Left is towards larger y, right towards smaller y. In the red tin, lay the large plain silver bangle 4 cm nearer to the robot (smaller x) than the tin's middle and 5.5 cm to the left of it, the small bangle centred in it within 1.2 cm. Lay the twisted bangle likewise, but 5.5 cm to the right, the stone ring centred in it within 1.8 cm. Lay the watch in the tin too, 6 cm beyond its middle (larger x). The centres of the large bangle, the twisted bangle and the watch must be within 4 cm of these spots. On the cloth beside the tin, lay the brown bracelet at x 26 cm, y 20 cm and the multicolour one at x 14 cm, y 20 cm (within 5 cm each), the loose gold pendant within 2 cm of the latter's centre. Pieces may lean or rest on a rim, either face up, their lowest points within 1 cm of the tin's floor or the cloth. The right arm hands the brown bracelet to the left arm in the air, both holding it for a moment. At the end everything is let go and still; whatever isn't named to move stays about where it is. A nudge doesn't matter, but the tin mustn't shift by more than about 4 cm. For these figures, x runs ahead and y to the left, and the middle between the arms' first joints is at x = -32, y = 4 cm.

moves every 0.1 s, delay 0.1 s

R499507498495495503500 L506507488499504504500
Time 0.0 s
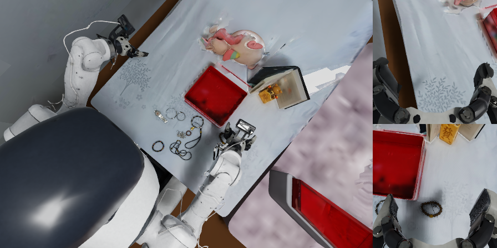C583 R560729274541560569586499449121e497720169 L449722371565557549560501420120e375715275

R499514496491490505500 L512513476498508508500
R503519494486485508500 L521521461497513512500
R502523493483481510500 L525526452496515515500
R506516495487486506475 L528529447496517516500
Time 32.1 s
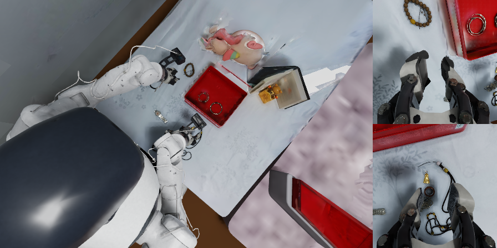C583 R509756273542584535563500423041e485722176 L487745338544587521560490420019e386708299

R492504500499502502500 L443489532511511495500
Re492499500 L454492525509508496500
Re493499500 L463495519507505498500
L482497509503503499500
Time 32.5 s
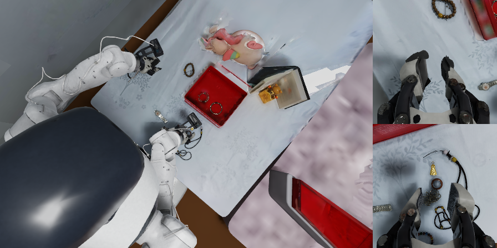C583 R502759274540586530559501419041e474721179 L464740351554580526544499410019e361699299

L493499503
L499500500
hold
hold
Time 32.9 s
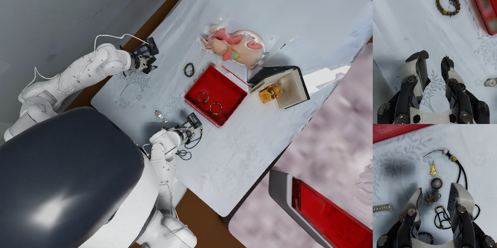C583 R502759274540586530559500419041e473721179 L461739352555579527543500410019e357697298

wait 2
R501515500499500502500
R502529499497500504500
R504532497496500504500e487497502
R504528499497500503500e478496504
R499523498498501503500
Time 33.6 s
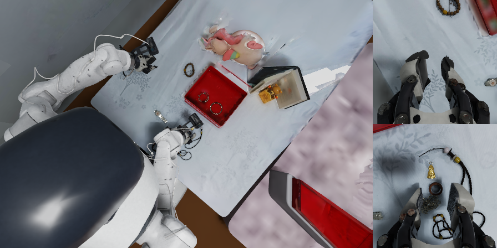C583 R504768274537589528560500420041e472721179 L461739352555579527543501410019e357697298

R499518498
R499509499500500501460e494498500
R499503499500500501460e494498500
R499501499500501501471
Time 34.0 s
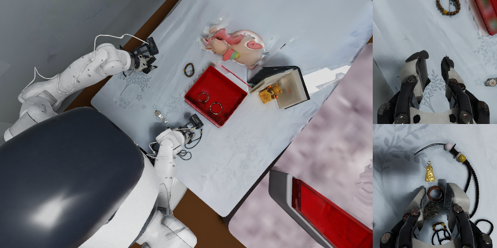C583 R504774273536590527559500419028e468720180 L461739352555579527543501410019e357697298

R499501499500500500473
R499501499500500500473
R499501499500500500473
R499491499
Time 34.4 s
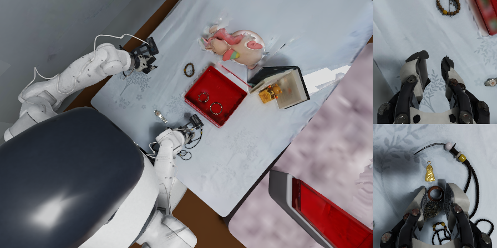C583 R504774273536589527559500419027e468720180 L461739352555579527543501410019e357697298

R499481499501500499490
R499484502e505501499 Le500500499
R498494501e513503499 Le500500499
R500484501501500499490
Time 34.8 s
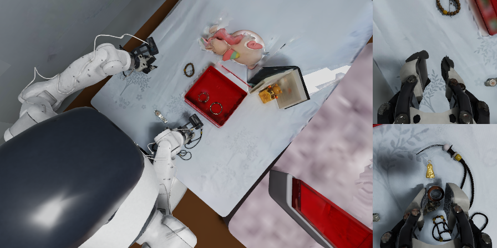C583 R503770273537589527559500419027e468720179 L461739352555579527543501410019e357697298

R501484502e509502500 Le500500499
R500476503503500498490
R500484501e509502499 Le500500500
R499483502502500498490
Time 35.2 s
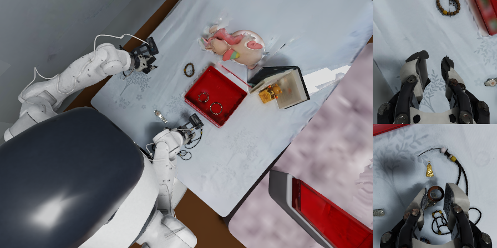C583 R504763273539588528559500419027e471721179 L461739352555579527543501410019e357697298

R500483501
R499487502
R499495502
hold
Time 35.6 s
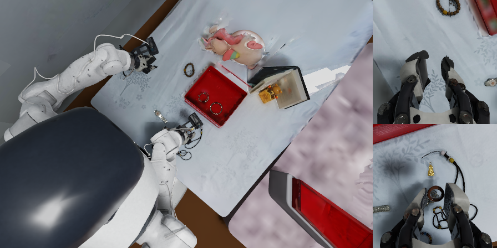C583 R504758273540587529559500419027e472721179 L461739352555579527543501410019e357697298

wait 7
R509494509503500497490
R519488517505500494490
R532482528508500489490e493499516
R541480536509500486490e491499521
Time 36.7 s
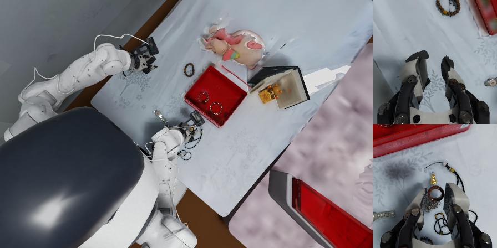C583 R509754278546582534559500419027e474722182 L461739352555579527543501410019e357697298

R542486539505493493490
R545491541501486499490
R550503539495485505490e538500544
R547518537488486510490e540493555
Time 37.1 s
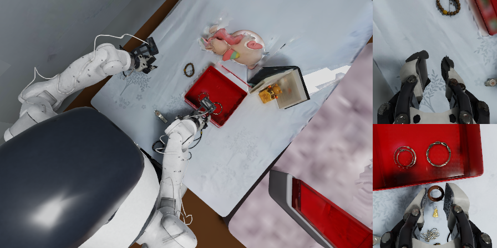C583 R524750295544578545571500429027e480722193 L461739352555579527543501410019e357697298

R538533529486494513490
R532541523486500512490
R519537516488501510490
R513527511491500507490
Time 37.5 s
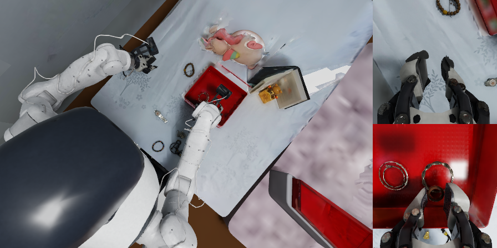C583 R538764305526591532577501436027e493718212 L461739352555579527543501410019e357697298

R506519506496500504490
R503515502
R500509500500500500514
R500503500500500500509
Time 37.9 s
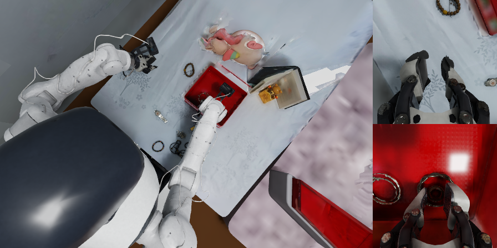C583 R540771307522594527577501436027e497714218 L461739352555579527543501410019e357697298

R499501500500500500507
Re505500499
Re505500499
hold
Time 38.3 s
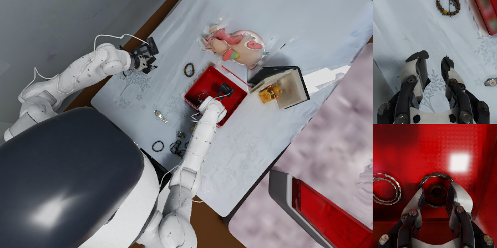C583 R540772307522594527577501436036e497714218 L461739352555579527543501410019e357697298

hold
hold
R502486496500499500500 L501503486500503502500
R504471492501498499500 L501506471500506504500
R511455482505494496500 L503511451499510506500
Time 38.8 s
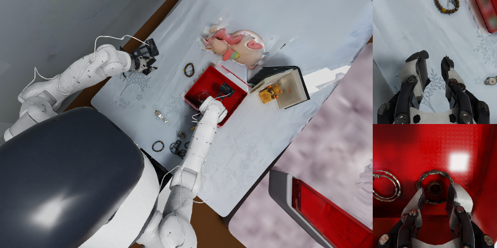C583 R540768306521594527577501437035e498715216 L461740349554580526541502409019e356697298

R515449470508491495500 L503513440499513508500
R521456456509490495500 L504514433499515509505
R524464448509490495500 L504514433499515508505
R527476440508491495500 L505514432498515508506
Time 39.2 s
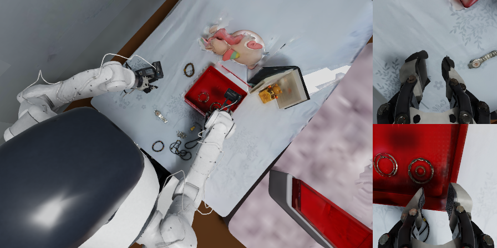C583 R546750294522589540585503448035e502719201 L461746326547587516524505403022e356697296

R529482437507492494500e519500427 L505514432498515509500
R529486436507492495500e518493424 L506513433499515508500
R529486437506491494500 L506513432499515508500
R524490449504494495500 L505513431498515508500e524512502
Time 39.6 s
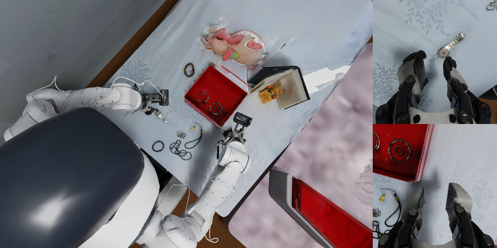C583 R557741271520582554592502461035e508719175 L462752300537593507503506400026e361702294

R518493461503496497500e506484454 L506512432498515508500e528512503
R509497480e510485468 L505512436499515508500
R505500490 L505512436498514508500
L504510448499511506500
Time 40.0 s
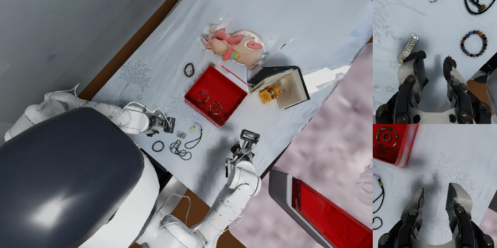C583 R563739258520579558594500466035e510714159 L464758273526597498483502401026e372707295

Re508493491 L503508467502510505500
Re508493491 L502504482500506503500e524493518
L502500497
hold
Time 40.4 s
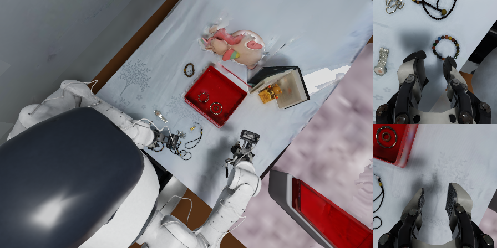C583 R563739258520579558594500466035e512712157 L464760261519598495473501404026e384705304

hold
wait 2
L500514500
L499528500
L496534500
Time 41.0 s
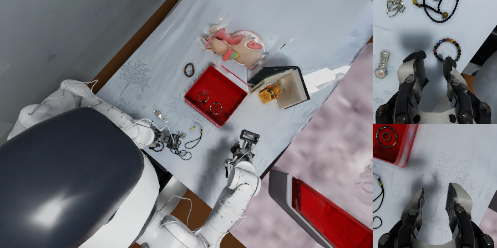C583 R563739258520579558594500466035e512712156 L465762261521598495473501404026e384705304

L496530499e501499502
L497523499e503497505
L498517502
L499509501501500500474
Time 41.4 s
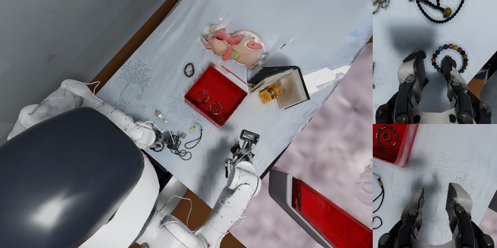C583 R563739258520579558594500466035e512712156 L464773261520598495472500404026e384704304

L500503500501500500474
L499502500500500500485
L499502500500499500492
L498502500500499501492
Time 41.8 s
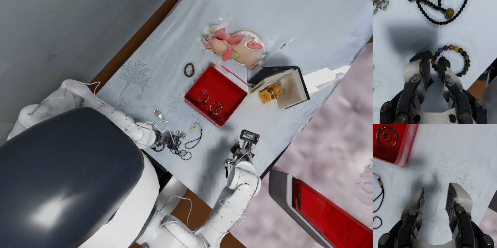C583 R563739258520579558594500466035e512712156 L464775261521598495472501404008e384705304

L498502500500500501492
L498486500
L498471500
L503464501
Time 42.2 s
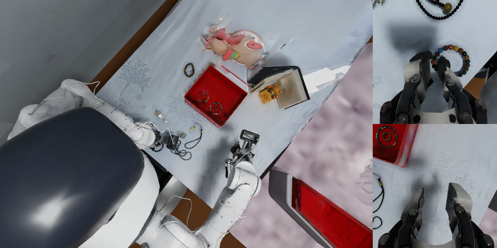C583 R563739258520579558594500466035e512712156 L463774261519598495472501404008e384704304

L503467501e511488517
L502481501e509490514
L502493502
hold
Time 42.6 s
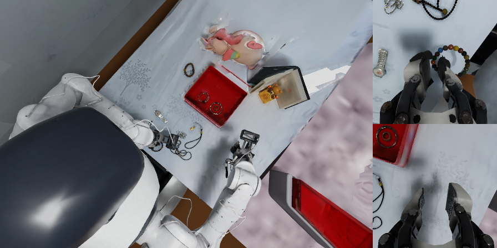C583 R563739258520579558594500466035e512712156 L464762261520598495473501404008e386701309

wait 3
L504500514
L508501528
L514502548
L517502557501501500492e499477523
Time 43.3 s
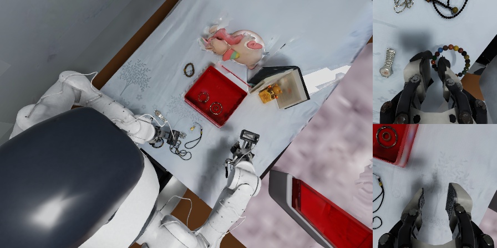C583 R563739258520579558594500466035e512712156 L465762267520598494472500404008e386698312

L519502565e502475524
L519501568
L518502567501500499492
L518502565
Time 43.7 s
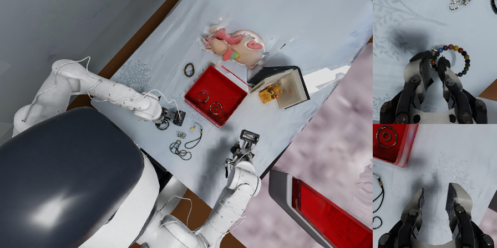C583 R563739258520579558594500466035e512712156 L472763291520598494469500405008e386691319

L517502566501500500492
L518501565
L518501565501500500492
L518502564
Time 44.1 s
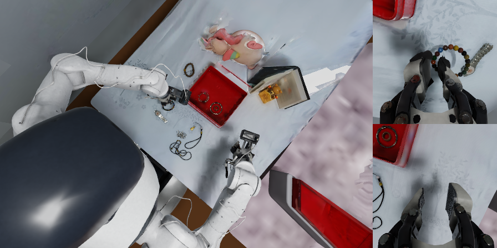C583 R563739258520579558594500466035e512712156 L479765316520598494468500405008e390686323

L517508560501500500492
L516513555
L510517540500500500492
L506518527
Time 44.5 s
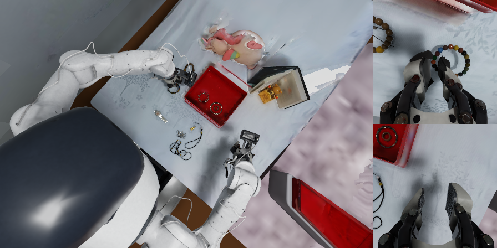C583 R563739258520579558594500466035e512712156 L485768338520598494466501406008e399684324

L502517512
L501514505
L500508500500500500514
L499504499499500500514
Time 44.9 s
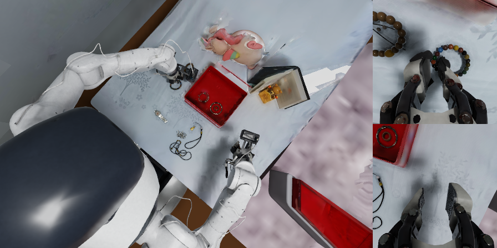C583 R563739258520579558594500466035e512712156 L487774344520598495467502406008e405685323

L500501499499500500511
hold
hold
hold
